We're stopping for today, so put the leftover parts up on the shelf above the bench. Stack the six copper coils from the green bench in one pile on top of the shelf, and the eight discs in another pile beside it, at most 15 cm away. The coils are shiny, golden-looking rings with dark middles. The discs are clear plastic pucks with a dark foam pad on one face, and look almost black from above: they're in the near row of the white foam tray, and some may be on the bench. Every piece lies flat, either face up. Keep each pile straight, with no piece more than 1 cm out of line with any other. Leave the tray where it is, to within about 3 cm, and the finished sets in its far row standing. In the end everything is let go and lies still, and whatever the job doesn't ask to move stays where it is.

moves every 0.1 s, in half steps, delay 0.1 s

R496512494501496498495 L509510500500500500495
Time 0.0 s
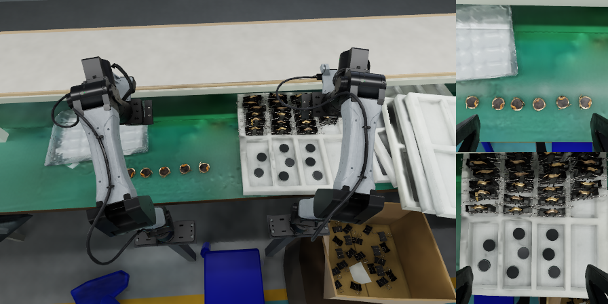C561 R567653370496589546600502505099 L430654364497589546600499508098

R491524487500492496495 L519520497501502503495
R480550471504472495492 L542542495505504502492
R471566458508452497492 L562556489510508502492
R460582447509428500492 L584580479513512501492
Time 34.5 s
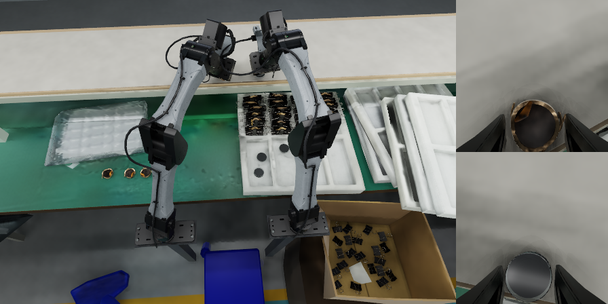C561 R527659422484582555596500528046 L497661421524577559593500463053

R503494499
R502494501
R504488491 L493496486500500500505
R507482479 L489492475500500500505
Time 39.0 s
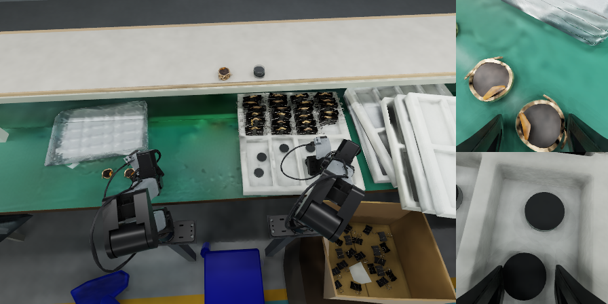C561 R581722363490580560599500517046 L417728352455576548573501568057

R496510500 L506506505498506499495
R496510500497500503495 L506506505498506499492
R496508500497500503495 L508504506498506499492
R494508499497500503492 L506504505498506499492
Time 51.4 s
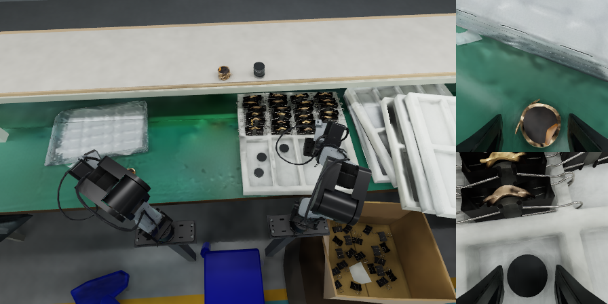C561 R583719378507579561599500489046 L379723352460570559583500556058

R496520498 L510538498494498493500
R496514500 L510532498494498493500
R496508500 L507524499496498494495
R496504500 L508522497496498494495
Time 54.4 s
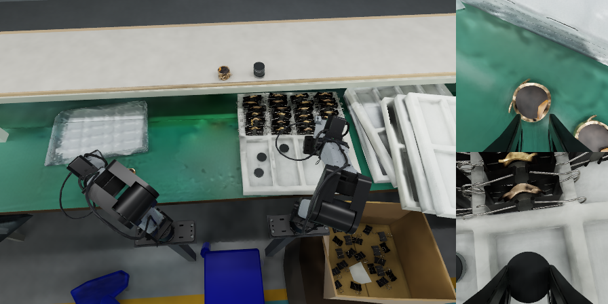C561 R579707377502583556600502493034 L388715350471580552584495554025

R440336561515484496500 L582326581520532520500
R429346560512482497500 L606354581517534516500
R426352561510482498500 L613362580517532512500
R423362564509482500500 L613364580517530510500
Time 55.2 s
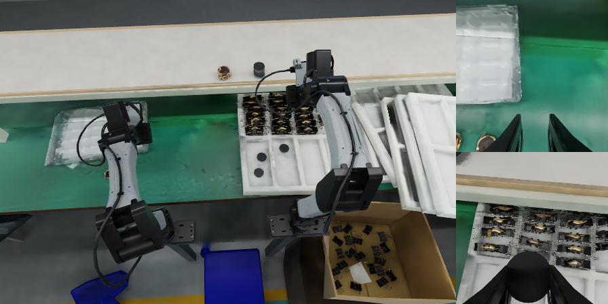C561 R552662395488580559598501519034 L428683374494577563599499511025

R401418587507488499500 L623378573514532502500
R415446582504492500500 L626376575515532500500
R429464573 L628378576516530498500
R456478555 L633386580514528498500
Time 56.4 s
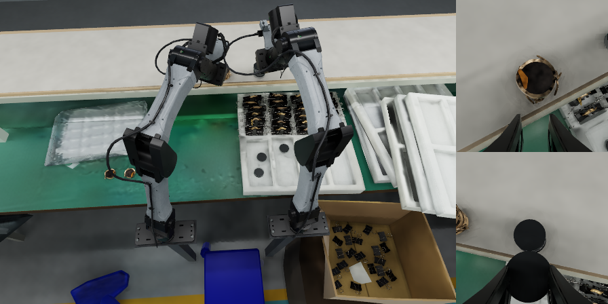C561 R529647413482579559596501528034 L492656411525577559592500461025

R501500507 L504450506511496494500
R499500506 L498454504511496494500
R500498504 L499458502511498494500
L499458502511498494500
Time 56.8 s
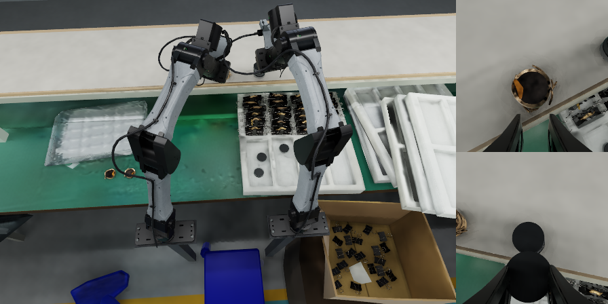C561 R529647413483579559596500528034 L493655412524577559593500462025

L499458502511498494500
L499462502510498493500
L500470500509500495500
L498478499506500496500
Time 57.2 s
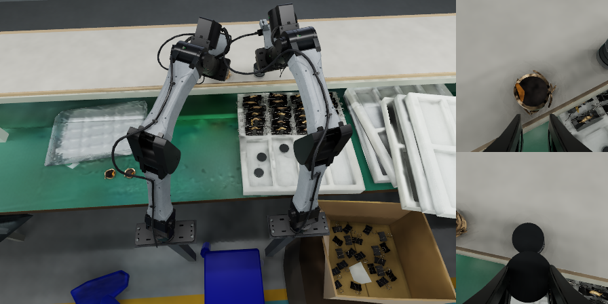C561 R529647414483579559596500528034 L494653413525575562593500463025

L497484497
L498484495
L498486495
L498488495
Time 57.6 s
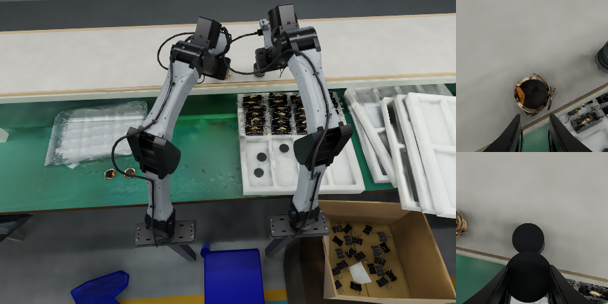C561 R529647414483579559596500528034 L494652413525574562593500463025

L497490497
L499496497
L498504499
L499506502
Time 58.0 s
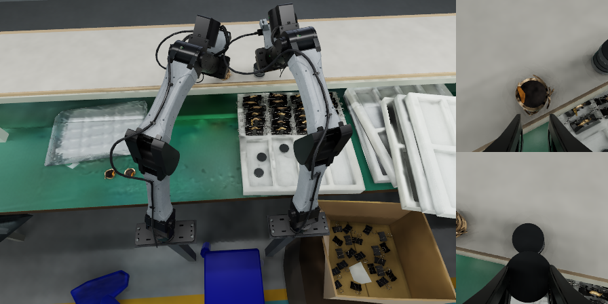C561 R529647414483579559596500528034 L493649412526573564593500463025

L499508502
L499506502
L499506502
L499506502
L499506502
L500506500
L500506500
R497508512 L495506487499500502540
R495516522 L488504473499500502540
R489530534 L463504441497498501535
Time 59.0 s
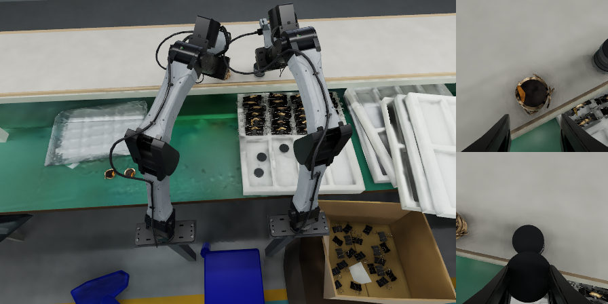C561 R529647415483578560596500528034 L493650412525573563593500463054

R485542542 L439494416500496500517
R489538534 L395498406495482502508
R491528525 L358506416489468504500
R495512511 L338524427480454506500
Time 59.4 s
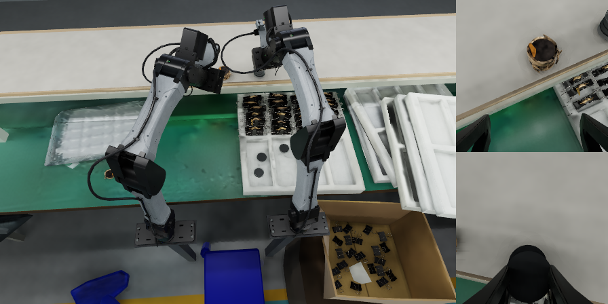C561 R527653421483579559596500528034 L482650398522575563595500468079

R498504505 L334540429472446505500
L335544434468440503500
L333542433468438503500
L335538434471440500500
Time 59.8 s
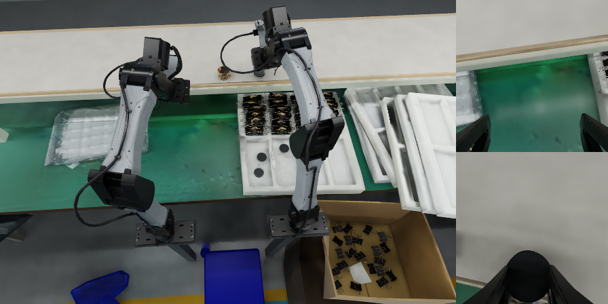C561 R527653422483578560596500528034 L454655386503585553600499497079

L337536433472444498500
R498504499498500499514 L359532438477456496500
R500504500498500499512 L384530445484468497500
R500502500500500500507 L423526461488484497500
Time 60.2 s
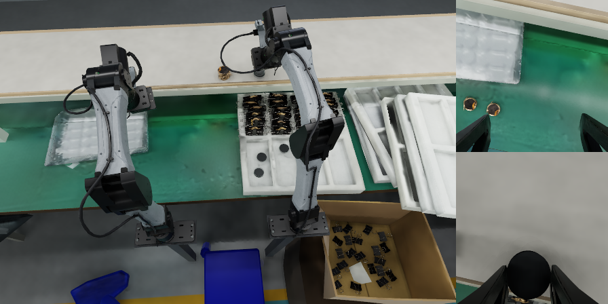C561 R527653422483578560596500527042 L426659376488591540595500530079

L452522470490494498500
R504498486 L481516483493502497500
R507494475 L496514489495504498500
R518480440 L503514493495504498500
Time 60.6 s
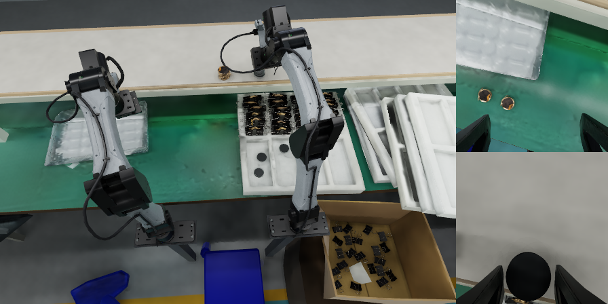C561 R527654422483578560596500527046 L417660372485592537593501537079

R529460408 L503514493495504498500
R550476380506506501500 L503514493495504498500
R569508367506510501500 L503514493495504498500
R576570376503516499500 L502510495
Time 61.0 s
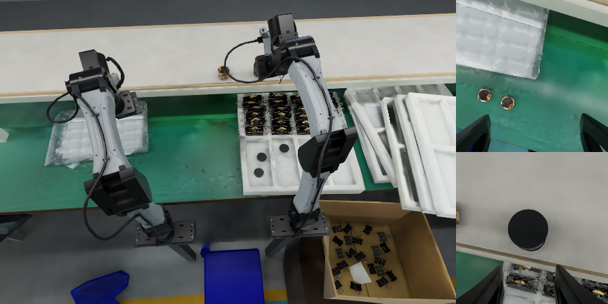C561 R531652409483578560596500527046 L418661372486592536593501536079

R578612395498522499500 L500506496
R577644412495526498500 L499502497
R574654419494528499500
R570652422496528498500
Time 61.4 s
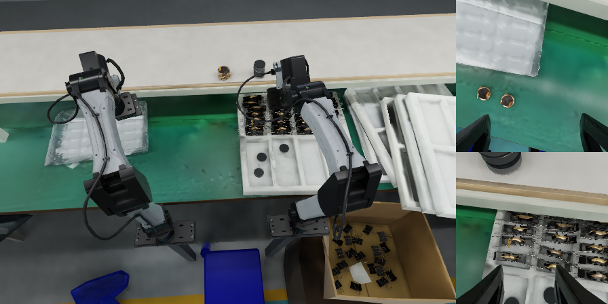C561 R541669393488577563598500518046 L418662371487593535594501535079

R570650422496528498500
R565650429496526498500
R560652435496524498500
R546636446494518499500
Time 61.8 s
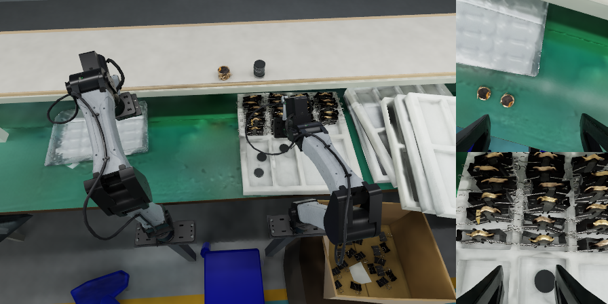C561 R550694383496576565600500505046 L418662371487593535594501535079

R536620455492514499500
R525584470496510498500
R518566475494506499500
R516546479494506499500
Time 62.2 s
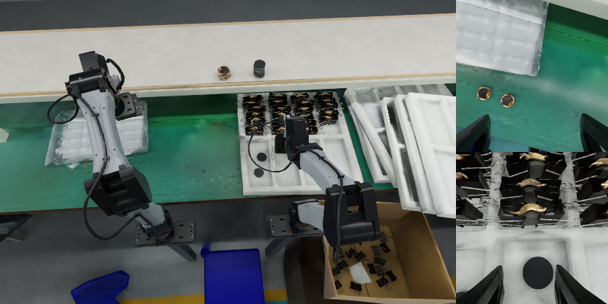C561 R554710378500576565600500500046 L418662371487593535594501535079

R513532482494504499500
R512522483495504498500
R512520483495504498500
R512520483
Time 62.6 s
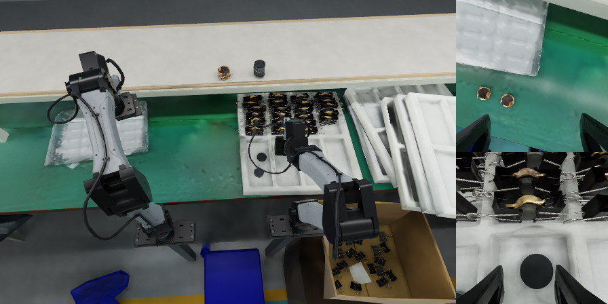C561 R554712378501577564600500499046 L418662371487593535594501535079

R509520484
R508514486
R508508493
R503502497
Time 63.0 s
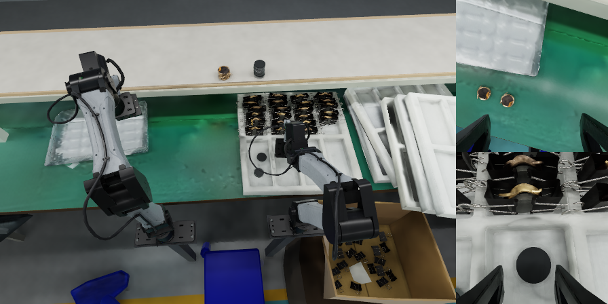C561 R555715376502578562600499498046 L418662371487593535594501535079

hold
hold
hold
R501506507 L492510494502500501495
R504514515 L483522488503500499495
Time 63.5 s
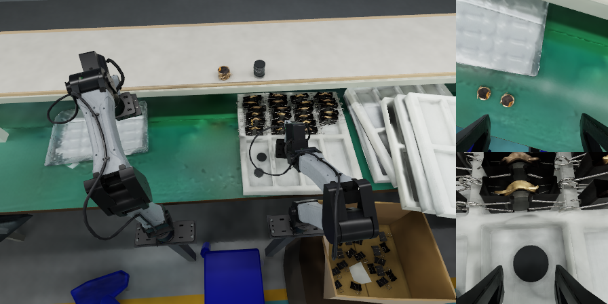C561 R556715376502578563600499497046 L417662371487593534594500535078

R503530512 L460550473508498501492
R503544503 L444572464514500504492
R499544497496496500500 L428600445518500508492
R498538495496496500500 L421618438522504510492
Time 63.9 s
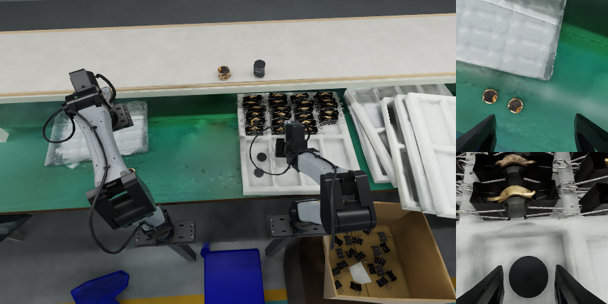C561 R557718379503576564600499496046 L408671366482590540592500540068

R495530496496496500500 L421632431523506508492
R495522496496494500500 L428638437525508509495
R495514498496494500500 L441644447525512509500
R495510498497494501500 L454648455525514507500
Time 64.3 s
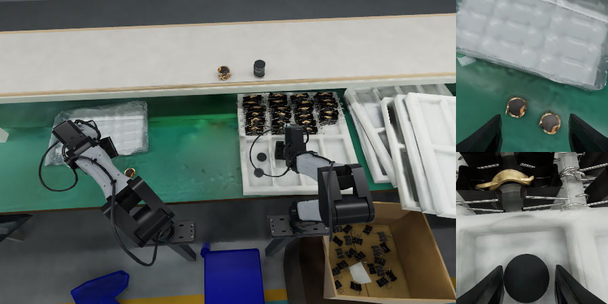C561 R557722378504577564600499495046 L390693354472581552589501546060

R494508499497496501495 L478636470519514502500
R495508498497494501495 L499632482512514497500
R495508498497494501492 L512596497507514494500
R494506499497496501492 L517568501503510493500
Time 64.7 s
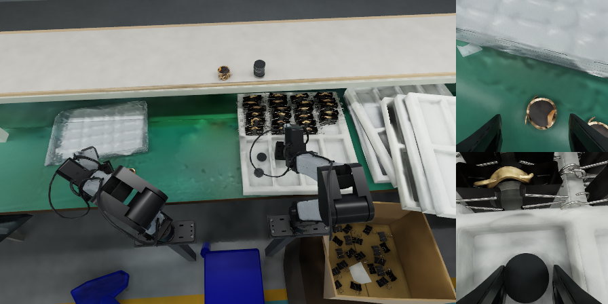C561 R557722378503577564600499496040 L383714348468573561589502545060

R496504500497496501492 L515536505502508495500
R497502501500498500492 L512520503502506496500
R497488501500498500492 L510512502
R498474499499500502495 L507510503
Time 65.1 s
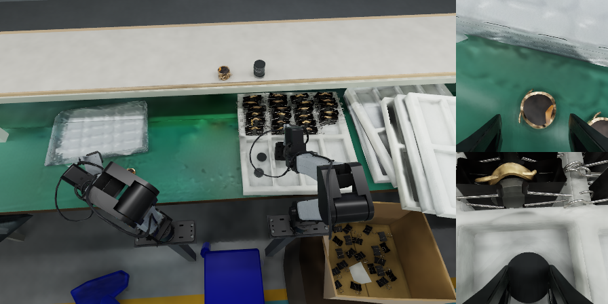C561 R557723378503577563600499497034 L384719348471573562590500543060

R497434503500500500506 L508510501
R494394513 L508510501
R485344539513494501500 L506510501
R473308560521488503500 L504506502
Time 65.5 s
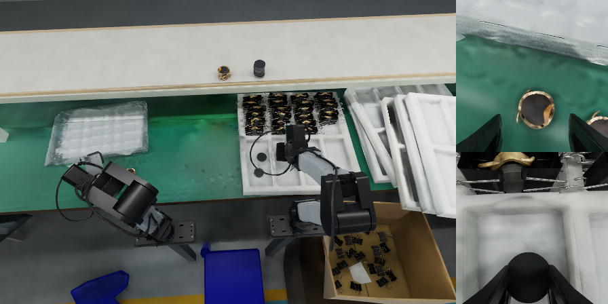C561 R557717374503583556600498498034 L384720348472573563591499542059

R460300570521482503500
R452304568518480504500
R441312568514476502500
R437322566512474503500
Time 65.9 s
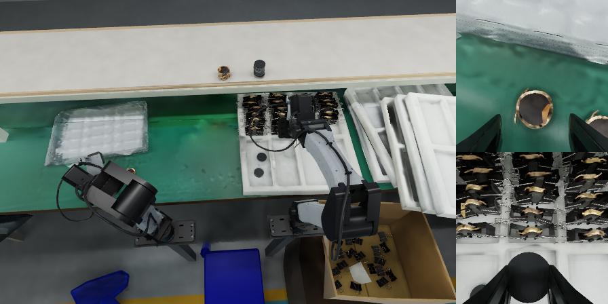C561 R553689384498580560600499504034 L385721348472573563591499541059

R434326569512472503500
R433328571512472503500
R426342581513474501500
R421356587511476500500
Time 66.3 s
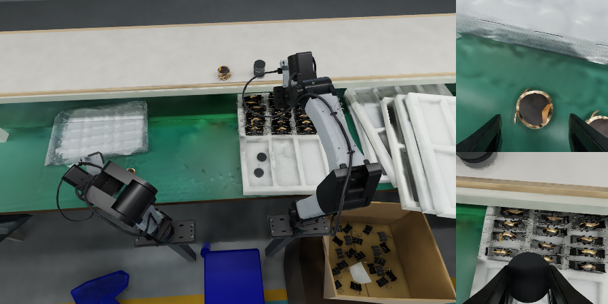C561 R544663396490579560599500517034 L385721348472573563591499541059

R424394584508482501500
R433422580510488502500
R449450554508492501500
R462462535506496501500
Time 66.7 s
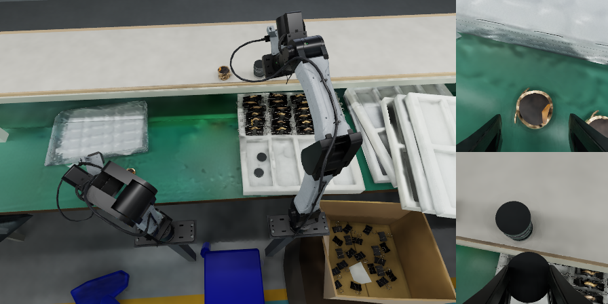C561 R533648412484578560597500526034 L385721348472573563591499541059

R476468513505498502500
R483472503508498501500
R488476497
R489478495
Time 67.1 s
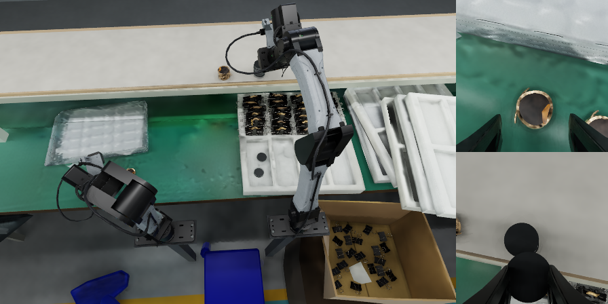C561 R531647414483578560596500527034 L385721348472573563591499541059

R489478495
R489478495
R491478496
R495482496
R499490497
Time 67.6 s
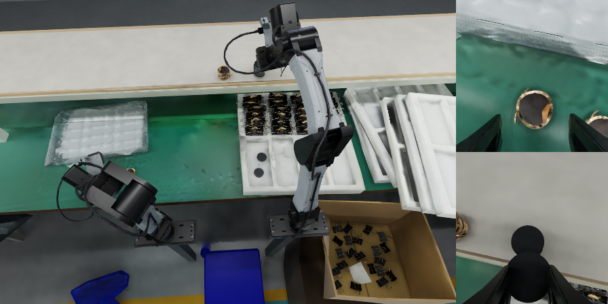C561 R529645414482577561596500528034 L385721348472573563591499541059

R502496496
hold
R503498497
hold
hold
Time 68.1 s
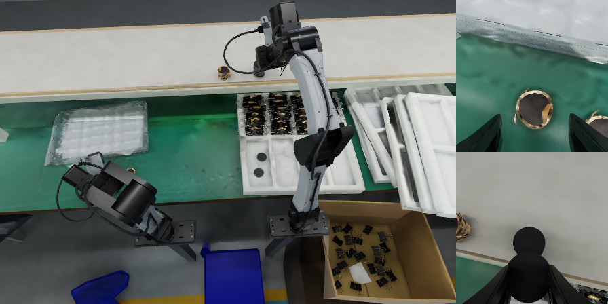C561 R529645414482577562596500529034 L385721348472573563591499541059

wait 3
R498506510 L497510507
R495514522 L495522515
R488526536 L494528517
R483540552 L499530517
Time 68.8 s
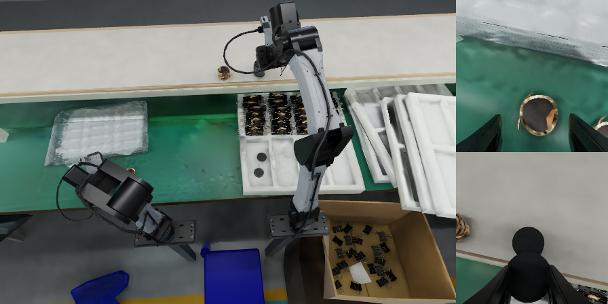C561 R529644415482576562596500528034 L383722350472572564591500541059

R484548550 L499518513
R485546542 L502508505
R490528526
R494518519
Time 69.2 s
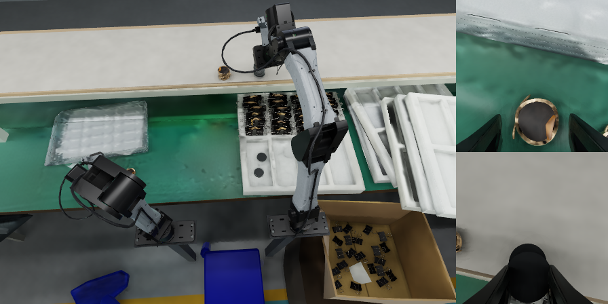C561 R528649420482576562596500528034 L383725351473572563591499541059

R494514517 L500506504
R493516516 L500512504
R493516516 L502520501
R495518515 L504524500
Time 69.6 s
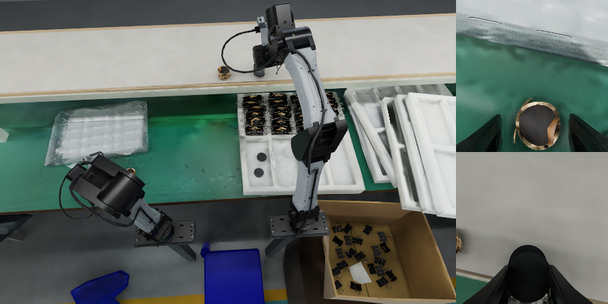C561 R527649420482576562596500528034 L383726352472572563591500541059

R494516513497500501514 L503518499
R497510507497500501512 L503514499
R498504504499500502507 L500508500499500497495
L503506499499500497495
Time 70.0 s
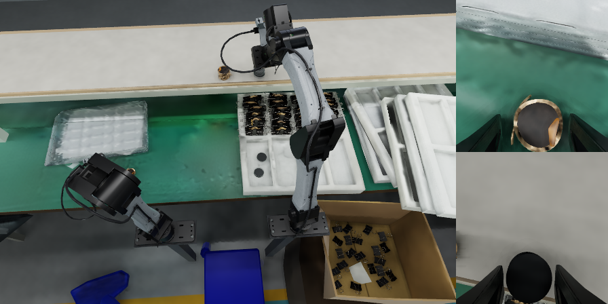C561 R527651422483577562596500528046 L383728352472572563591500541058

L503506499499500497492
L503506499499500497492
L503506499499500497492
L503506499499500497492
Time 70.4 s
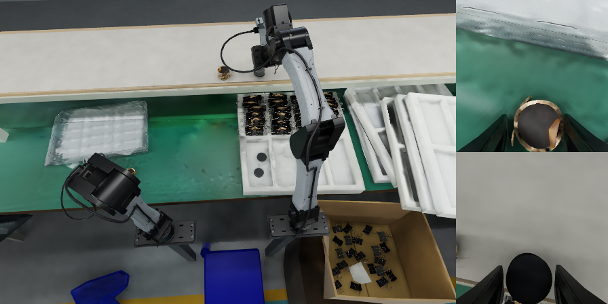C561 R527651422483577562596500527046 L383728352471572563591500541048

L504506500499500497492
L504506500499500497492
L504504500499500497492
L504504500499500497495
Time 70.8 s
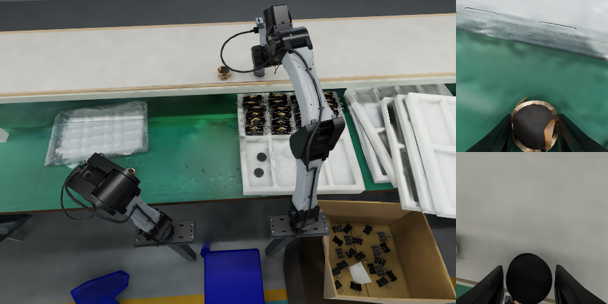C561 R527651422482577562596500527046 L382728352471572563591500541041

L504504500499500497495
R504494486 L503504499499500497506
R506490476 L503504499
R515476443 L503504499
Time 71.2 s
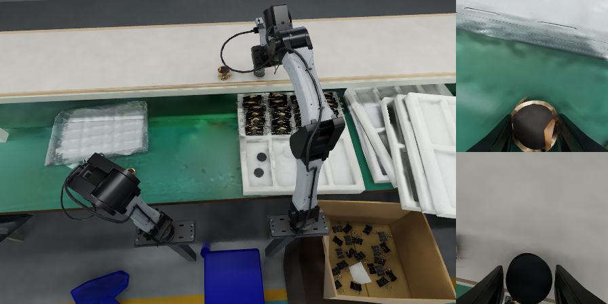C561 R527651422483577561596500527046 L382728352471572563591500541041

R524456412
R520478377504504500500
R515512355504506500500 L503504499
R506566356503510499500 L503490499
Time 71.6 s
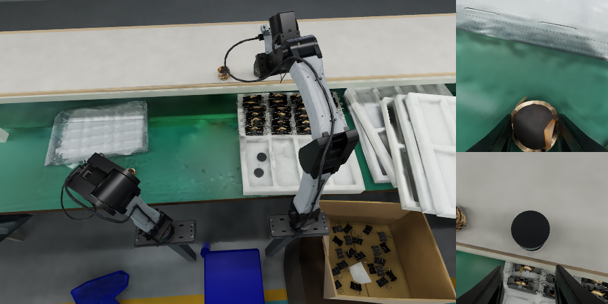C561 R529649408482577562596501527046 L382728352471572563591500541041

R507598369501514498500 L503476499
R511620380497520497500 L500432500
R513626385497524497500 L497392501503502503500
R515622388500526496500 L505344522508508512500
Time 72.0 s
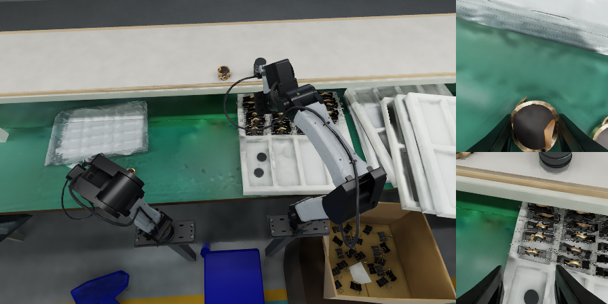C561 R528665385483576563597501525046 L387727349478577559591493542041

R518620392502528496500 L507304547515516524500
R521620395503528497500 L540304571518522528500
R524620399505530498500 L570326578517524525500
R525622410506530496500 L596354579513524519500
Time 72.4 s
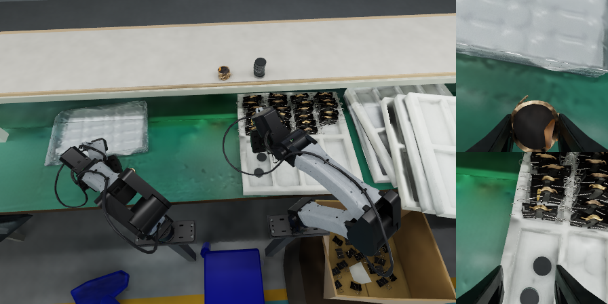C561 R527686364487576563598501519046 L396706355486578561595493531041

R524622423508530497500 L602366575512522517500
R525608450508528497500 L604368576515522516500
R527594470509526500500 L606366576516520514500
R524564491509522500500 L608366577517520512500
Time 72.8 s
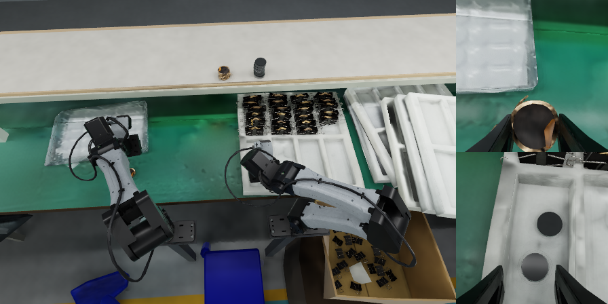C561 R527709350492576565599501511046 L422689369499578563600495508041

R522548495507516494500 L609366575517520510500
R519524502505510494500 L610372576516520507500
R516512503505506494500 L612378577515520505500
R516506503505504494500 L614378578517520506500
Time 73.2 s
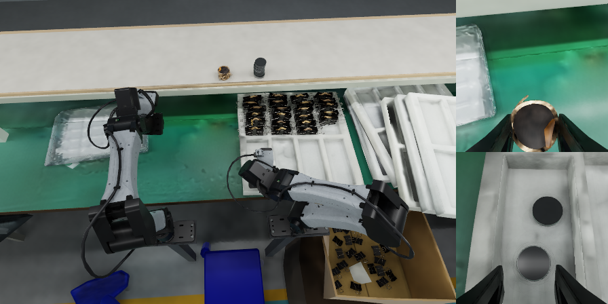C561 R528714349495575566600502506046 L442676379509578563599497490041

R516506503503504493500 L616378579518520504500
R516504503503504493500 L620384583518518504500
R514504502505504494500 L621390586517518501500
R513504501503504493500 L622404590517516501500
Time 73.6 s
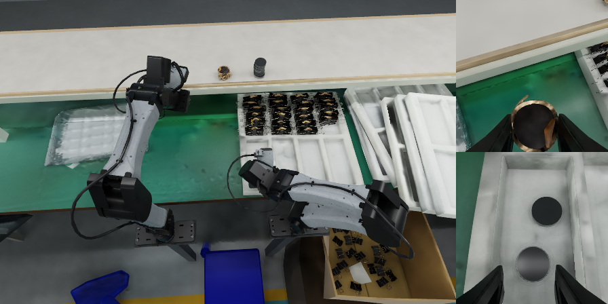C561 R529714349495575566600501506046 L465663392519577560596497473041

R508502501502502495500 L621416592518514499500
L603428582516508498500
L587434570516504498500
L554438551516498498500
